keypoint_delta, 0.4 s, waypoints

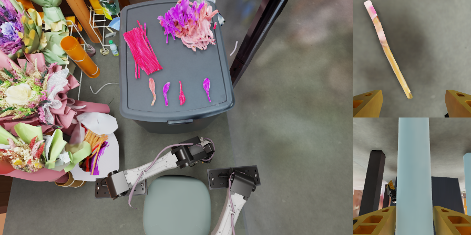R 86 1110 -231, 3 65 76, -100 6 -2, 35. L 167 1221 160, 37 92 13, 87 -29 -41, 59. Camera 822, -1 95 32, 100 1 0

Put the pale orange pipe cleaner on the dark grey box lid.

R499501500468501500537497502 L484521486496504493488502498
